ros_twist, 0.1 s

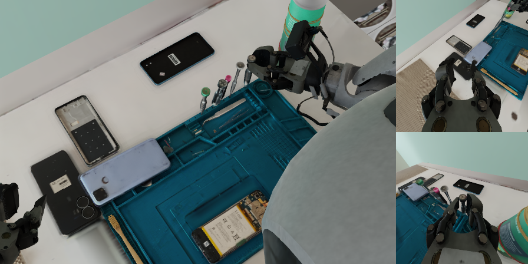R 436 -187 102, 84 53 -12, 53 -85 -7, 16. L 399 302 159, 57 -70 -42, -77 -63 1, 34. Camera 29 236 858, 39 -28 -88, -58 -82 0

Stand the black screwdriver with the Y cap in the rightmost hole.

right_twist: {linear: {x: 0.002, y: 0.000, z: -0.008}, angular: {x: 0.00, y: 0.00, z: 0.00}}
right_gripper: {position: 0.010}
left_twist: {linear: {x: 0.000, y: 0.000, z: 0.000}, angular: {x: 0.00, y: 0.00, z: 0.00}}
left_gripper: {position: 0.034}
